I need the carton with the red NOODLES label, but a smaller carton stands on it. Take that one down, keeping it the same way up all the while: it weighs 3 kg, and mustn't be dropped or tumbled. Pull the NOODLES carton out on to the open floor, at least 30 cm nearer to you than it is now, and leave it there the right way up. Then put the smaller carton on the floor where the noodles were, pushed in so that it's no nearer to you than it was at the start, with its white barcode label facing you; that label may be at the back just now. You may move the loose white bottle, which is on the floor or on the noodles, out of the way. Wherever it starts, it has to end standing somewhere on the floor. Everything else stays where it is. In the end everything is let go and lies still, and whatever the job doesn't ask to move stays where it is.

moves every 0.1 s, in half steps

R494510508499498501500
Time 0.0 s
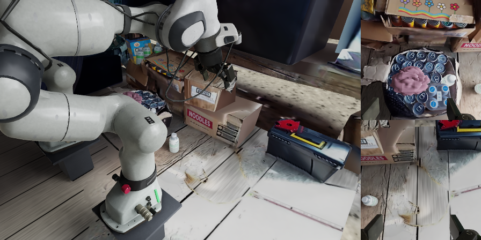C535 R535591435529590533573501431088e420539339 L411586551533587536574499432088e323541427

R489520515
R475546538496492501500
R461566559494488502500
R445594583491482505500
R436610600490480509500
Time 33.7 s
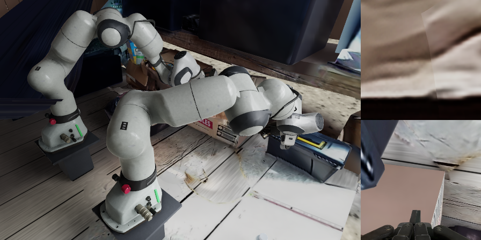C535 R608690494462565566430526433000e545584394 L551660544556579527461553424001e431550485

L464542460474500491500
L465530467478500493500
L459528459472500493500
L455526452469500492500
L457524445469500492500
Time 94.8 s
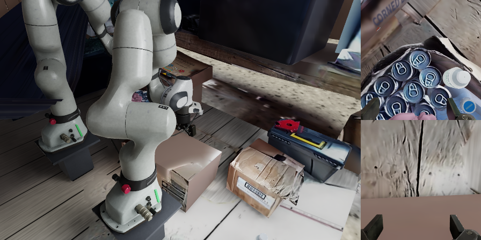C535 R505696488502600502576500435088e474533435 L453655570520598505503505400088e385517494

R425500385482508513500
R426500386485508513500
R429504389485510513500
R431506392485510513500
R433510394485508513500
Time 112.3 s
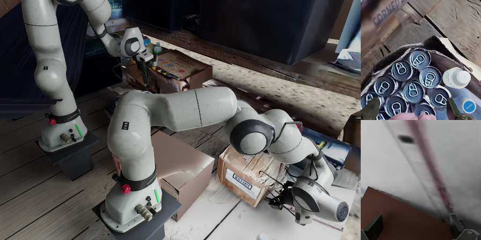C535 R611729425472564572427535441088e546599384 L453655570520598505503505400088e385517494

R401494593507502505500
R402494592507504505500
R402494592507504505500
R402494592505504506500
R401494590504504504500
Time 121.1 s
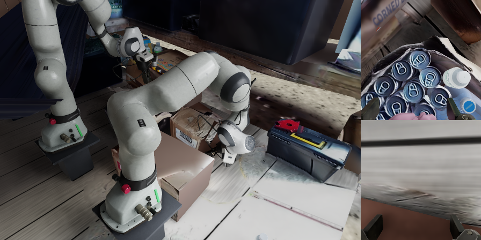C535 R546727500462567563423515438088e534577422 L453655570520598505503505400088e385517494

R450500571504500504500
R449502572504500504500
R450502571505500506500
R449502572505500506500
R449504572505500506500
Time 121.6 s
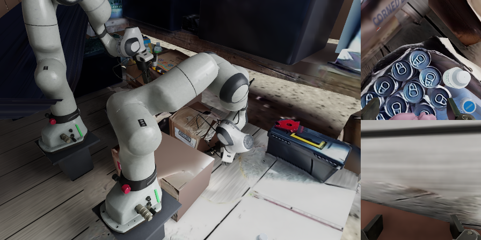C535 R545728503462568563424515437088e533578423 L453655570520598505503505400088e385517494

R449504572505500506500
R451506568504500504500
R452506567504500504500
R454506562504502504500
R455504558505502506500
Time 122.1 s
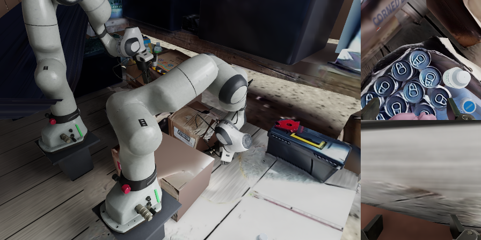C535 R544729505461568563424515437088e532579425 L453655570520598505503505400088e385517494

R456502555505502506500
R457504554505502506500
R460506554505502506500
R460508554504502504500
R500500500500500500500
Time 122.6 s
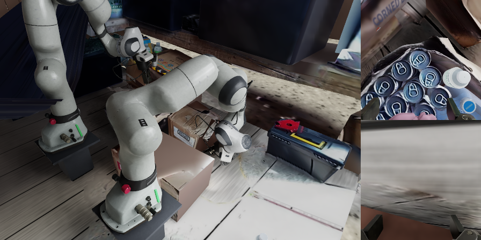C535 R544730506461567563424515437088e533580425 L453655570520598505503505400088e385517494

R500500500
hold
hold
hold
hold
hold
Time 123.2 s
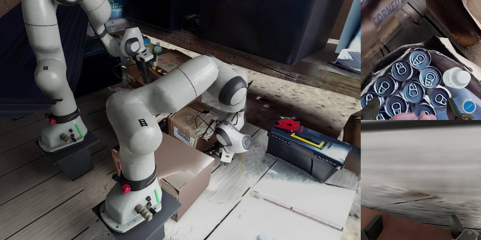C535 R543730506461567563424515437088e533581425 L453655570520598505503505400088e385517494

hold
hold
R501496504
R503496503
R501496501
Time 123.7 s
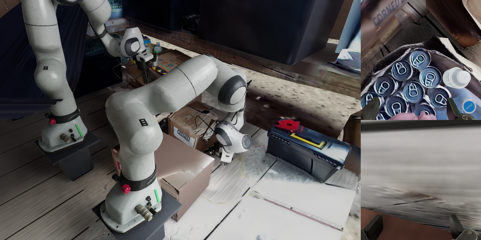C535 R543731506461568563424515437088e532581426 L453655570520598505503505400088e385517494

R501496501
R500496500
hold
hold
hold
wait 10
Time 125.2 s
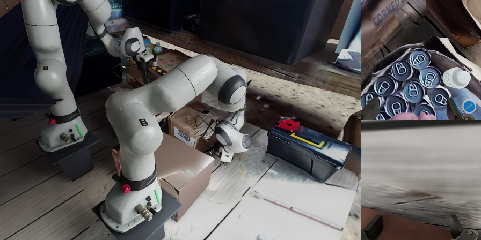C535 R544730506461567563424515437088e532580426 L453655570520598505503505400088e385517494

hold
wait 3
R506490495
R512484489
R527460470500498497500
R541440453499496496500
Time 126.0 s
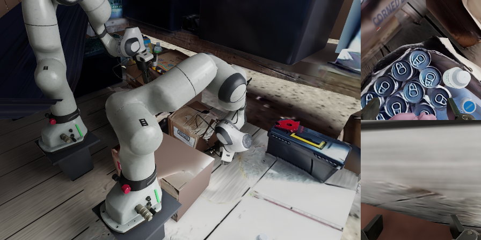C535 R545728504462568563424515437088e531577425 L453655570520598505503505400088e385517494

R552412430498486486500
R559390413497476479500
R556372400492462467500
R547362397488450457500
R520362402486444448500
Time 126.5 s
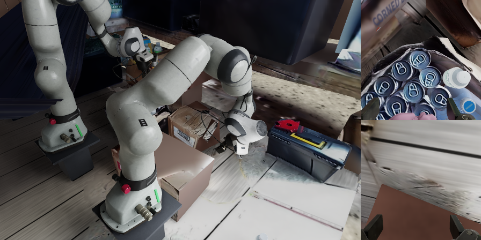C535 R557709491465576555440527425088e527558420 L453655570520598505503505400088e385517494

R496364410485440444500
R461372423481438439500
R438378432480438438500
R418382444481438437500
R411384451483438438500
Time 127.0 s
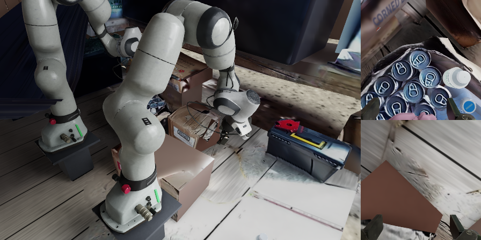C535 R550686479478590538483535408088e507533415 L453655570520598505503505400088e385517494

R401400473482440441500
R394416498485442444500
R379444535487446450500
R368468566487448455500
R360486589487452458500
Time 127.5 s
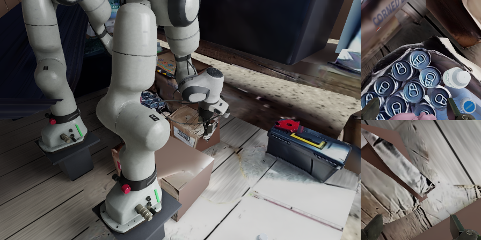C535 R527674480496597524527524407088e485520411 L453655570520598505503505400088e385517494

R363494602488454460500
R404496582495468470500
R416496580497472473500
R449496564498478480500
R442498573497476476500
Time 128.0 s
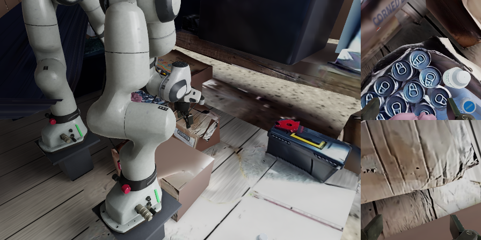C535 R505673492508598518550512414088e472520416 L453655570520598505503505400088e385517494

R452500567498480480500
R443522574497478476500
R437544583497474473500
R464584574502478472500
R492618569505482472500
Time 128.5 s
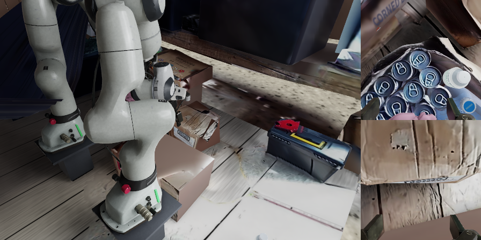C535 R492678497516597517562504422088e462524423 L453655570520598505503505400088e385517494

R524644554509488474500
R545658545509494476500
R541642546511496482500
R531624550512498487500
R518590554512500492500
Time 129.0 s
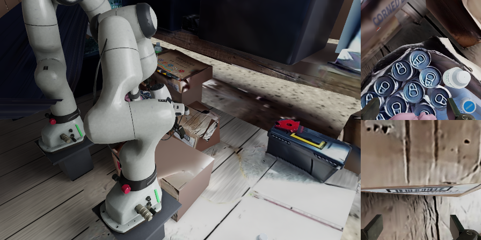C535 R498700498527594521565498424088e454542443 L453655570520598505503505400088e385517494

R510564553512500495500
R501538550509500498500
R494522545508500501500
R493514541507500502500
R492510536507500502500
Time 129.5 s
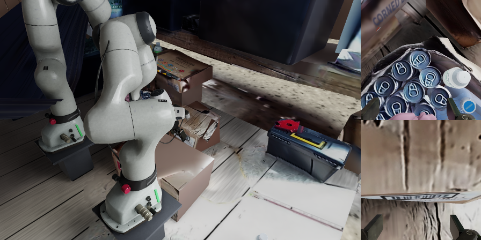C535 R500705500529593522565497424088e453549448 L453655570520598505503505400088e385517494

R491512535507500502500
R492512534507500502500
R494512529
R499514520
R502512511
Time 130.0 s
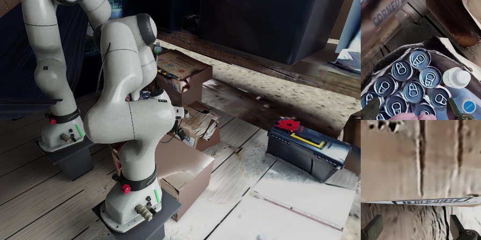C535 R499706504529593525565500424088e453550449 L453655570520598505503505400088e385517494

R503508503
hold
R499496499
R496494498
R496494498
R496494498
R496494498
R496494498
R496494498
R496494498
R496494498
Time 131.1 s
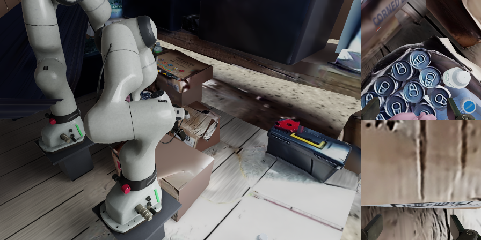C535 R499707505529592525565500424088e453552450 L453655570520598505503505400088e385517494

R497494497
R499496496
R500498494
R501500492
R501500492
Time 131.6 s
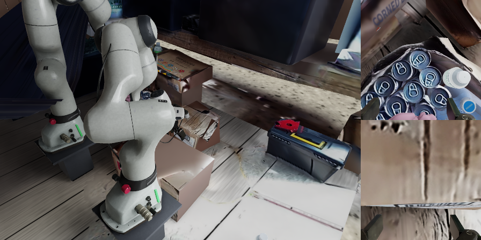C535 R499706505529592526565501424088e453551450 L453655570520598505503505400088e385517494

R501500492
R500498494
hold
hold
hold
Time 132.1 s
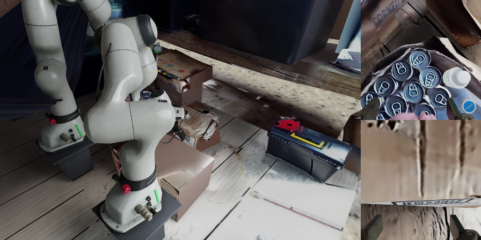C535 R499706504528592525565501424088e453551450 L453655570520598505503505400088e385517494

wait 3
R505502503
R508504503
R515506508499500499500
R522508513
R529510520
R532510530501500499500
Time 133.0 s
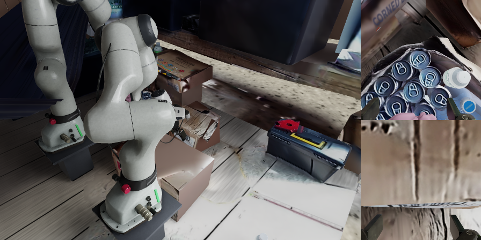C535 R500706504529593524565500424088e454551450 L453655570520598505503505400088e385517494

R539506538503500497500
R543508542504500496500
R548510545504498496500
R556508552506498495500
R568504562506498495500
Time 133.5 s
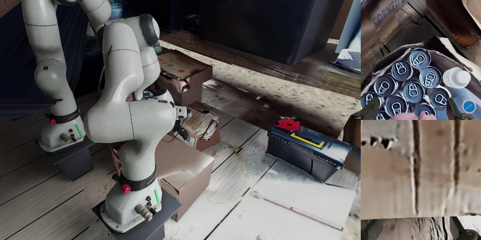C535 R502706506529593524565500424088e455551450 L453655570520598505503505400088e385517494

R582500572507498493500
R593496581507498493500
R601498584510500494500
R605502586510500494500
R604506584510500494500
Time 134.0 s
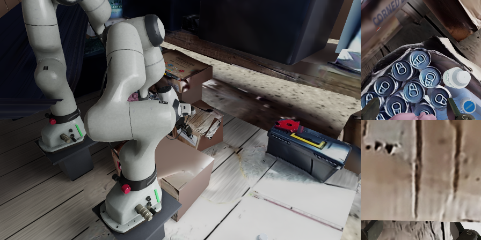C535 R509704511529593525566499425088e461551450 L453655570520598505503505400088e385517494

R604510584510498494500
R601514584509496492500
R600514585509494492500
R598516587509494492500
R597514588509494492500
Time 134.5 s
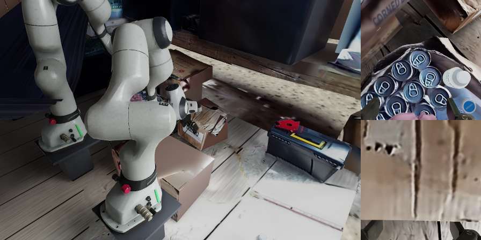C535 R518704517529592525567499425088e467552451 L453655570520598505503505400088e385517494

R597512588509494495500
R595510589509492495500
R596508591509492495500
R595506592510492494500
R596506594510492494500e560556519
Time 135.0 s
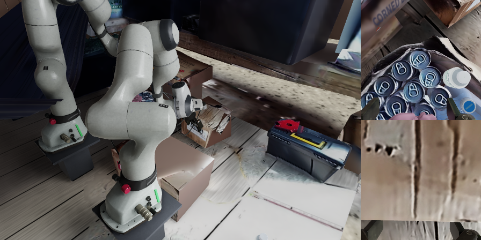C535 R524703522528593525568499426088e473554452 L453655570520598505503505400088e385517494

R608506607510492494500e570562518
R601504603512492492500
R597508598512494492500
R587510592512494492500
R580510590510494494500
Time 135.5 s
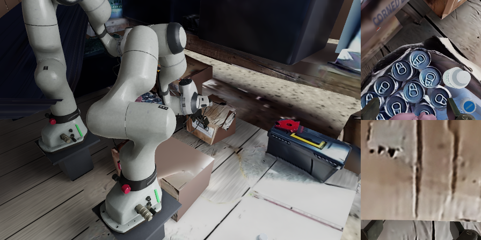C535 R533702528529592525569499428088e479556452 L453655570520598505503505400088e385517494

R586508597512492495500e560562514
R597510606512492495500e570572516
R604514614513490494500
R602518610513490494500
R599518615513490494500e568590517
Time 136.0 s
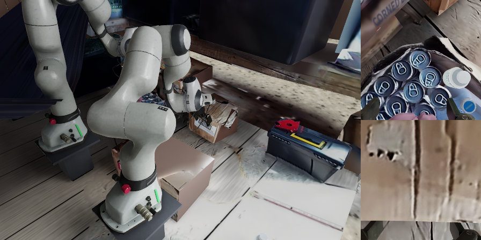C535 R537701532528593525570498428088e483556451 L453655570520598505503505400088e385517494

R598520616513490494500e570590518
R597518612516490494500e564588518
R594524615516490494500e564594521
R590524610517492493500
R595524616519490491500e564596521
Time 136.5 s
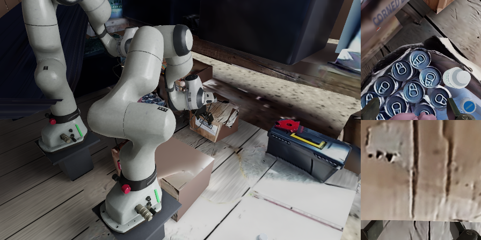C535 R540700533527593523570496429088e485556451 L453655570520598505503505400088e385517494

R592530619520490493500e564602524
R585534609519492494500e558600523
R589532616520492493500e562604522
R588530614520492493500e560602522
R586536619522492494500e561608524
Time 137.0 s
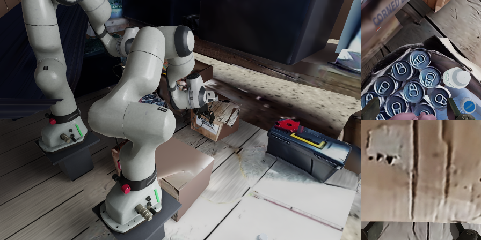C535 R542700536528593523571496430088e487558451 L453655570520598505503505400088e385517494

R581536610522492494500
R575532597519494494500
R556526579514494495500
R544520568513496497500e530564513
R537522566513496497500
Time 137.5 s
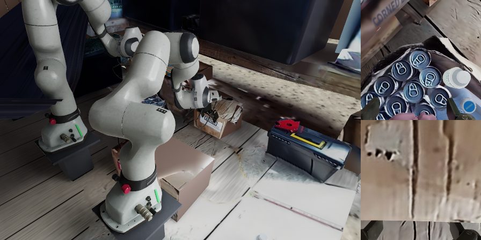C535 R548701541528593525572497431088e491562452 L453655570520598505503505400088e385517494

R530524559511496498500
R512528538508496501500
R494532521507496502500
R475522498505496503500
R455514479501496504500
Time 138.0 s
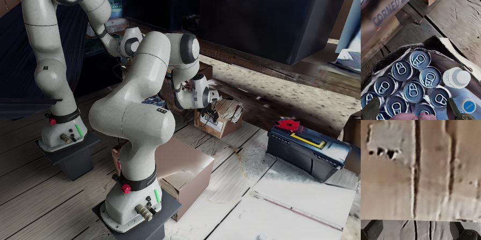C535 R548702542528592526572498431088e491562452 L453655570520598505503505400088e385517494

R453516474501496504500
R443484454
R438452440
R441418424
R446396412
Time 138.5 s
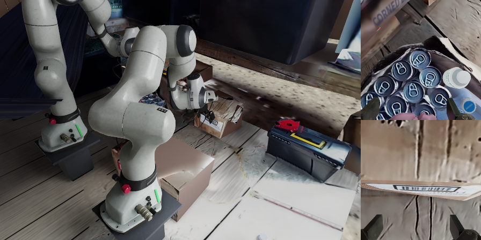C535 R540696534526593526573498432088e487554448 L453655570520598505503505400088e385517494

R452380406
R458376404
R459376405
R459380405
R461392414
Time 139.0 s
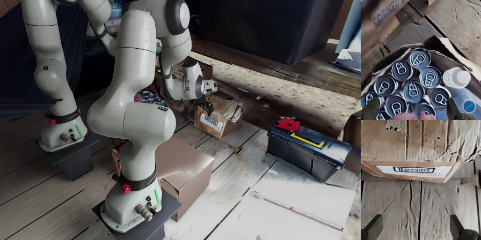C535 R535674518527593527573499432088e481533433 L453655570520598505503505400088e385517494

R462402421
R470428441
R477450459
R484476479
R492496494
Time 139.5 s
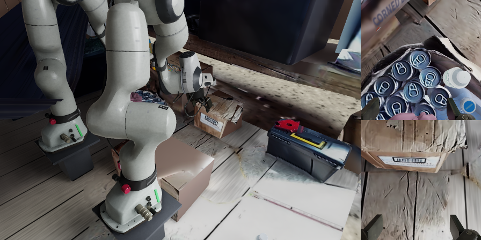C535 R530661507526593527573499432088e477522418 L453655570520598505503505400088e385517494

R497508505
R499512511
R500500500
R500500500500500500500
hold
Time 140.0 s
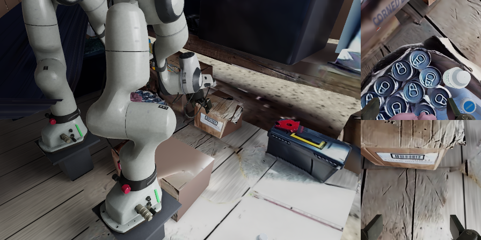C535 R530662506525593526573499432088e476521418 L453655570520598505503505400088e385517494

R500496506
R501496510
R501496510
R501496510
R501496510
R501498507
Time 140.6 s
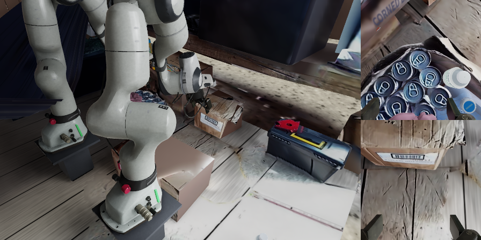C535 R530662505525593526573499432088e476521417 L453655570520598505503505400088e385517494

R501500507
R501500507
R501500507
R501502507
R501502504
R501504501
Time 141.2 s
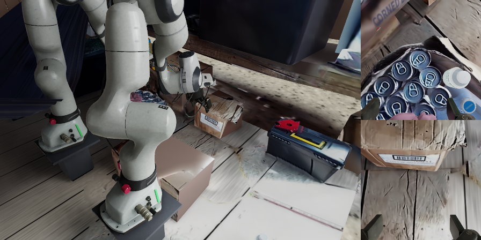C535 R530661506525593527574499432088e476521417 L453655570520598505503505400088e385517494

R503504500
R501504499
R501504499
R503504500
R503504500
R503504500
R503504500
R501504501
R501504501
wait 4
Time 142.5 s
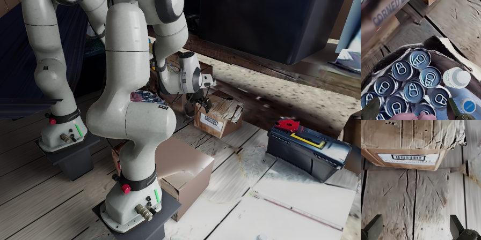C535 R530662506525593526573499432088e476521418 L453655570520598505503505400088e385517494

hold
hold
hold
hold
hold
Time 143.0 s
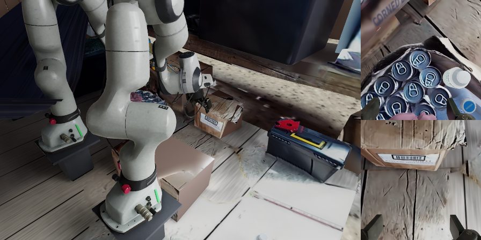C535 R530662506525593526573499432088e476521418 L453655570520598505503505400088e385517494

hold
hold
hold
hold
hold
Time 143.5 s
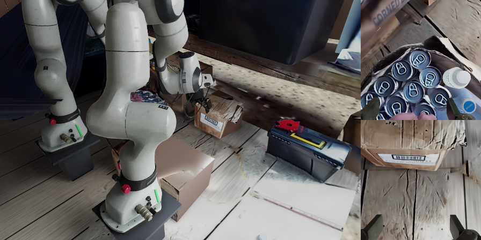C535 R530662506525593526573499432088e476521418 L453655570520598505503505400088e385517494

done
